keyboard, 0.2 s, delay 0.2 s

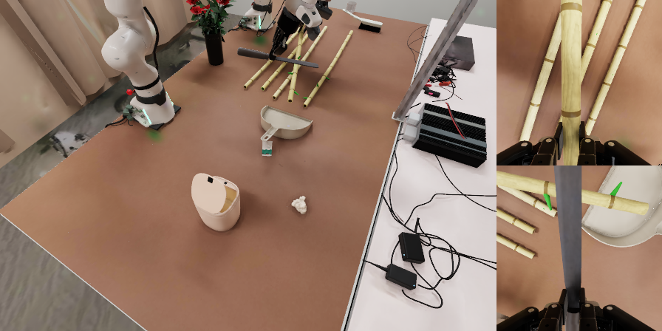R 81 495 909, -37 93 10, 1 11 -99, 17. L 256 577 1289, -35 92 17, -92 -37 12, 20. Camera 770, -2 79 61, 100 3 0

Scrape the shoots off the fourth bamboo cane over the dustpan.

R> d1 w30 e1 l2 x17 L> a8 r4 s5 i1 q1 j5 x20
